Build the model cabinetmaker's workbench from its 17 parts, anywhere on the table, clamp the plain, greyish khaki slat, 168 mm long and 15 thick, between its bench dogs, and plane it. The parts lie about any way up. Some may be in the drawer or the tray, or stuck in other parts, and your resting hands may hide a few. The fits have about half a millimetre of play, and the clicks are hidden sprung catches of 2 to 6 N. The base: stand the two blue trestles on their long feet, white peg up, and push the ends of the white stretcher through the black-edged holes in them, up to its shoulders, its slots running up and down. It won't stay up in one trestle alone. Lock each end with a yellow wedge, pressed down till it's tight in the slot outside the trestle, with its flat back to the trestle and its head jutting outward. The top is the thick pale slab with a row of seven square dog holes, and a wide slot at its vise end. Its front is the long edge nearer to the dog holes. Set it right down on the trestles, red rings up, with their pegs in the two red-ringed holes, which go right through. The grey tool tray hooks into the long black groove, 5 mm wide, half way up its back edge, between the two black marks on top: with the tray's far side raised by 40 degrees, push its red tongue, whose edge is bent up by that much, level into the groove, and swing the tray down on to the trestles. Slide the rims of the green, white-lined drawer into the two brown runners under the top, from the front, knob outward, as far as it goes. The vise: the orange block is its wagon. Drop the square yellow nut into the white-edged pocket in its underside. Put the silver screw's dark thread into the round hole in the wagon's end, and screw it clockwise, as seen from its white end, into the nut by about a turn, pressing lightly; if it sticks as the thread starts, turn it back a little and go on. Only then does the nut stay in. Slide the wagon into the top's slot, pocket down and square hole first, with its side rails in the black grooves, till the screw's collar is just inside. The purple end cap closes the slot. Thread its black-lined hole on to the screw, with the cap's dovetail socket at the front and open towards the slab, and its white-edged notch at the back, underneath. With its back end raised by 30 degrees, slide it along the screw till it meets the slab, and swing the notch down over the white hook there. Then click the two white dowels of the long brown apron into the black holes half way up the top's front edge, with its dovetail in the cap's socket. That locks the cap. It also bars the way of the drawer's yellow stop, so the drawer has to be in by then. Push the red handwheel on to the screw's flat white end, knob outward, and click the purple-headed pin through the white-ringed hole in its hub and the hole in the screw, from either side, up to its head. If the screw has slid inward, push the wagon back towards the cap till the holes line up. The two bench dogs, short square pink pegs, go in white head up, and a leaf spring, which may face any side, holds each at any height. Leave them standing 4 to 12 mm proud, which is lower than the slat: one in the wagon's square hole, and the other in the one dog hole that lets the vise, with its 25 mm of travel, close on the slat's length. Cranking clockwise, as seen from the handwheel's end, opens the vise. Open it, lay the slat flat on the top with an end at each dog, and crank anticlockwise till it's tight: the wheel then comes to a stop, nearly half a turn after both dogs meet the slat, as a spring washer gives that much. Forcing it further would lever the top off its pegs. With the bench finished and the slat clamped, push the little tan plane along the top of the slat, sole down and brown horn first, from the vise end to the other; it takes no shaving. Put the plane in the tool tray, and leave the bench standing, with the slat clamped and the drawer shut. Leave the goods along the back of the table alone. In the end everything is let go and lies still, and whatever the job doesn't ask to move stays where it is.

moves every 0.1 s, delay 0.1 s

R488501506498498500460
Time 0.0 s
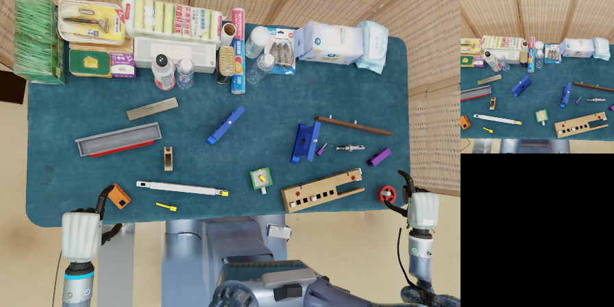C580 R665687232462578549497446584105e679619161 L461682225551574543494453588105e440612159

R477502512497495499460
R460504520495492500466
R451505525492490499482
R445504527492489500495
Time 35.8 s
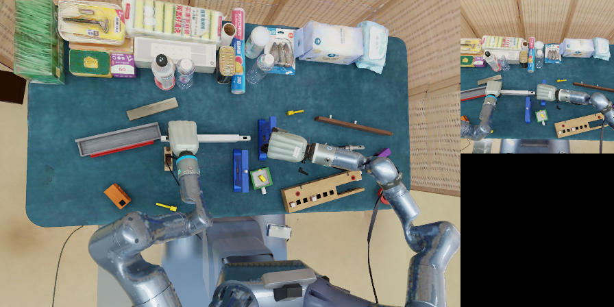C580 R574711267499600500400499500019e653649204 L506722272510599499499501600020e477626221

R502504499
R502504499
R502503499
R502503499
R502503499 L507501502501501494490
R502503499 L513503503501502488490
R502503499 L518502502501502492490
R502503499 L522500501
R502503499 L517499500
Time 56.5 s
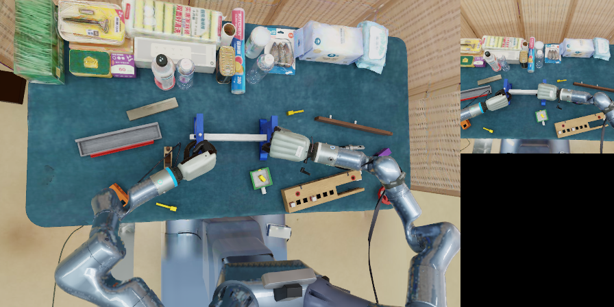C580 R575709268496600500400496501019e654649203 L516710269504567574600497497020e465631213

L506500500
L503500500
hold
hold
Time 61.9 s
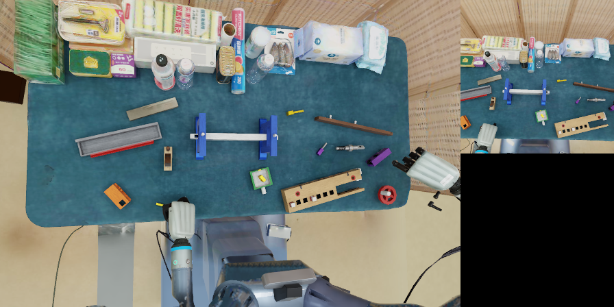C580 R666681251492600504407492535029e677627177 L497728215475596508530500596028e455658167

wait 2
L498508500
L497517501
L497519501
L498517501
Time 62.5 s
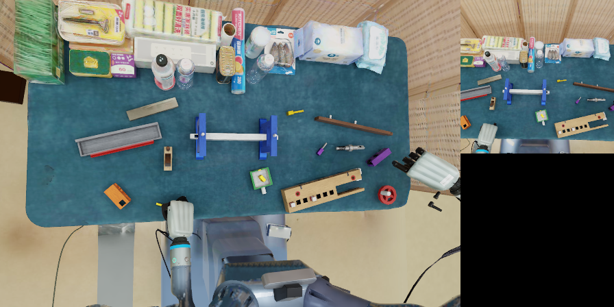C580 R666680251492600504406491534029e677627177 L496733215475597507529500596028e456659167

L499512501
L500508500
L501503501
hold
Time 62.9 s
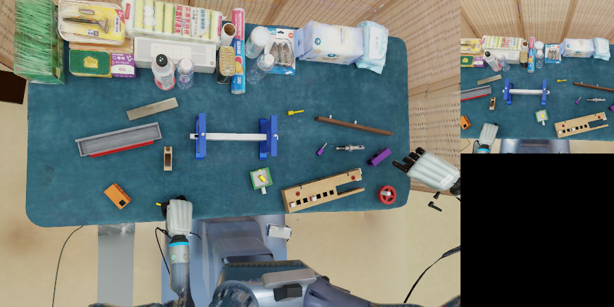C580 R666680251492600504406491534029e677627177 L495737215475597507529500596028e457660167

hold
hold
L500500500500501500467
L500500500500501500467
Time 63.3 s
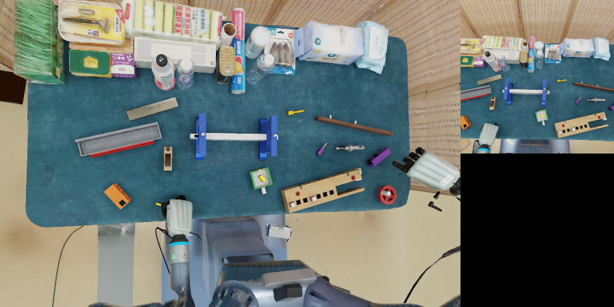C580 R666680251492600504406491534029e677627177 L495737215475597507529500596020e457660167

L500500500500501500493
L500500500500500500493
L500500500500500500493
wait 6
L500489500
L500479500
L499474509499499494492
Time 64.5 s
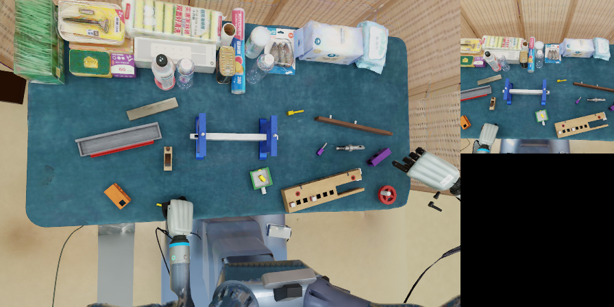C580 R666680251492600504406491534029e677627177 L496733215476597507530501595013e455657169

L500473517498498488492
L499475529497497481492
L501478536496497475492
L499478540495497474492
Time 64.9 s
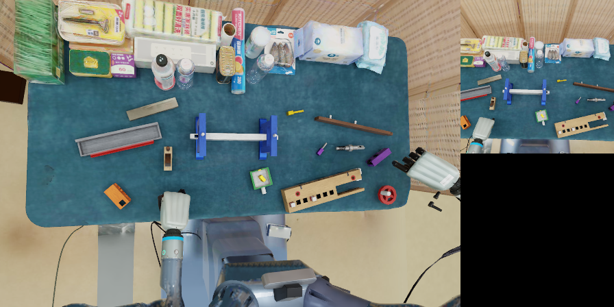C580 R666680251492600504406491534029e677627177 L496722226505600503524496597013e447642176

L501479540495497473492
L501480541495497473492
L500481540495498474492
L501481540496498474492
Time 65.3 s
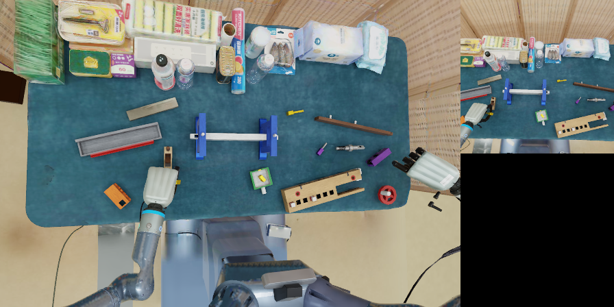C580 R666680251492600504406491534029e677627177 L497714243548588498514494599013e443624183

L502482540496498473492
L503482539496498473492
L504482539497499474492
L506484538497499475492
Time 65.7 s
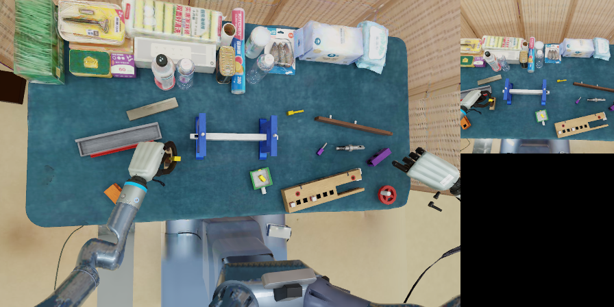C580 R666680251492600504406491534029e677627177 L497706260581558498505497600013e444622187

L506484537497499475492
L507487531498498478492
L508491526499499483492
L514501513499500490492
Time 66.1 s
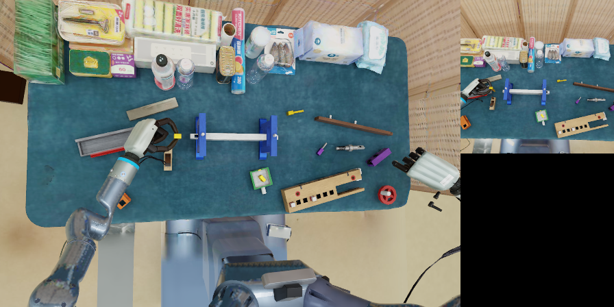C580 R666680251492600504406491534029e677627177 L499700273595531500501499600013e448628194

L519510503
L513507499
L504501501
L499499502
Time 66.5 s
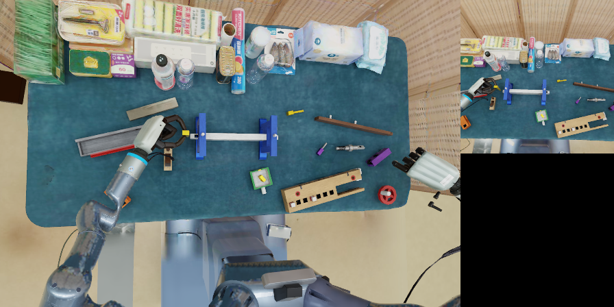C580 R666680251492600504406491534029e677627177 L504703274597525499502500600013e451633197

L499499502
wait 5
L510503500501499501492
L520506499501498501492
L521511498500498499492
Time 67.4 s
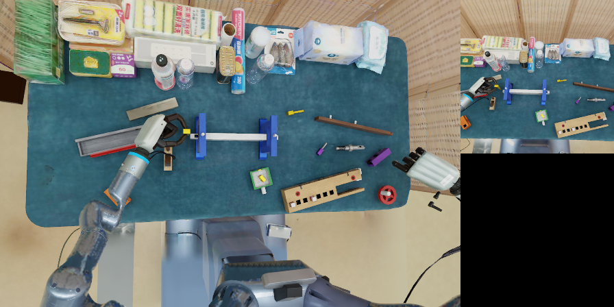C580 R666680251492600504406491534030e677627177 L508703275596527500500498600013e452635197

L514515499500498500492
L507510499
L502503499
hold
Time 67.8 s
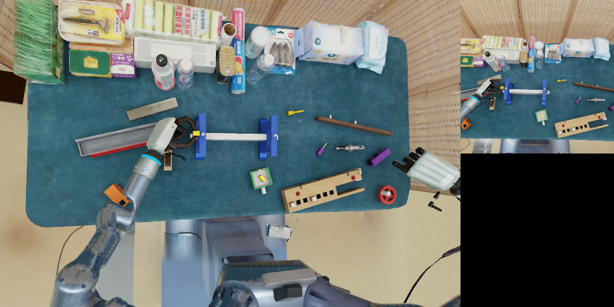C580 R666680251492600504406491534030e677627177 L512707275596527502499498600013e453639196

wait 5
L500501500
L500502499
hold
hold
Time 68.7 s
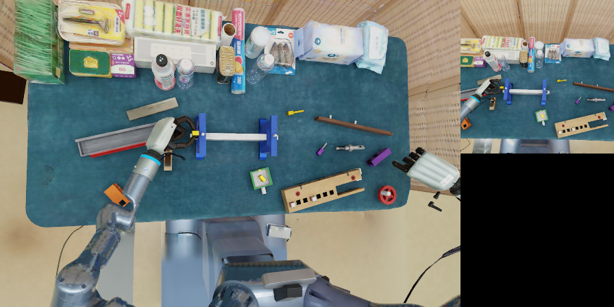C580 R666680251492600504406491534030e677627177 L512708275596527502498498600013e453639196

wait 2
L500503499
L500505500499500500492
L500504500
L501505500
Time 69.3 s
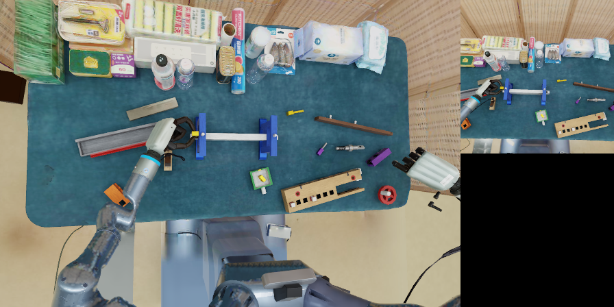C580 R666680251492600504406491534030e677627177 L511709274596527502498498600013e453640196

L501506499
L501504499
hold
hold
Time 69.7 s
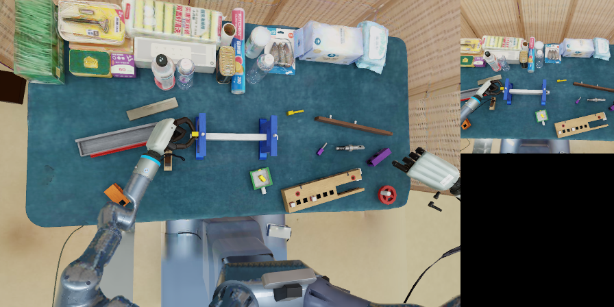C580 R666680251492600504406491534030e677627177 L511710274596527502498499600013e454641196

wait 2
L501504500
L501508500
L501509500
L501508500
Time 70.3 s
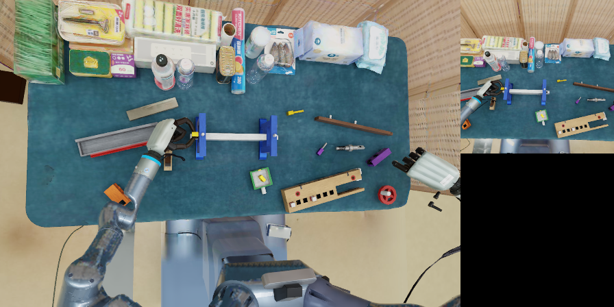C580 R666680251492600504406491534030e677627177 L512713274596527502498499600013e455643197

L501508500
L501507500
L501505500
L501506500
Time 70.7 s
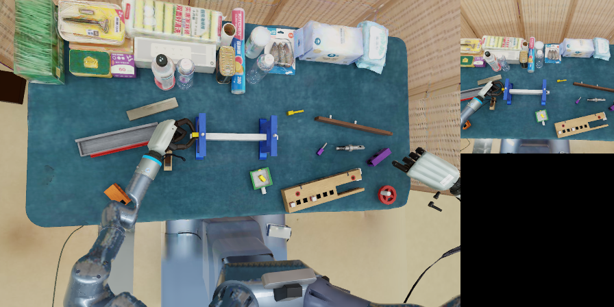C580 R666680251492600504406491534030e677627177 L512715274596527502498499600013e457646197

L501507500
L501506500
L500503500
L500503499
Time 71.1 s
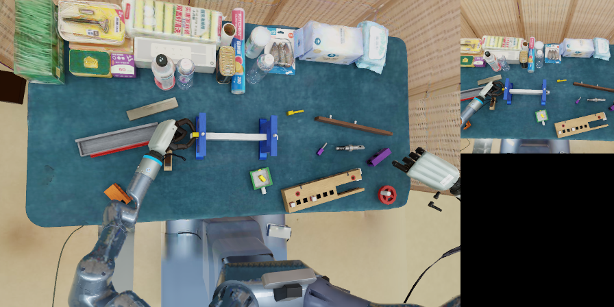C580 R666680251492600504406491534030e677627177 L512717275596527502498498600013e458647197

L500503499
L500503499
L500503499
L500503499
L500503499
L500502499
L500501500499500500528
L500500500499500500528
L500500500500500500516
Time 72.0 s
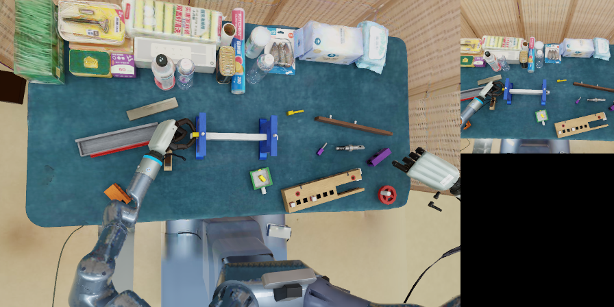C580 R666680251492600504406491534030e677627177 L513718274596527501499499600026e458647197

L500498501501500500505
L500498501
L500498501
L499498501
L499498501
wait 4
L500497501494495504500
L500494501489491508500
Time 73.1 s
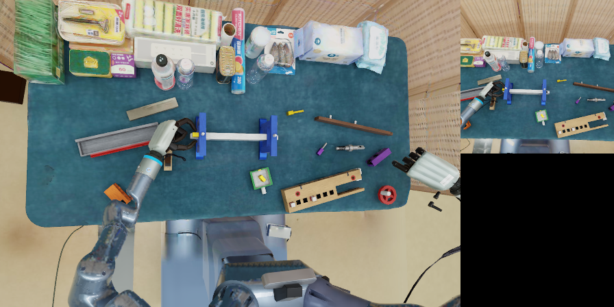C580 R666680251492600504406491534030e677627177 L513717274596529502498500600028e457646197

L499491502486488508500
L497492502485487508500
L499492501484486506500
L498493501483486508500
